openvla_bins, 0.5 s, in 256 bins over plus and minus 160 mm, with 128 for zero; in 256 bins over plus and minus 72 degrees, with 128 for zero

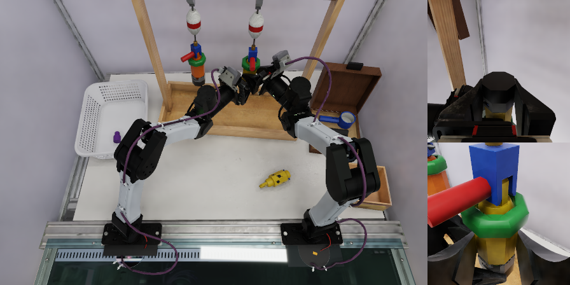R 122 -237 886, -64 -73 23, 76 -56 33, 44. L 118 -212 933, 73 -66 17, -67 -65 36, 46. Camera 948, -2 -50 -87

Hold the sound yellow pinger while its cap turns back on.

128 128 128 128 128 128 85 128 128 128 129 129 128 92
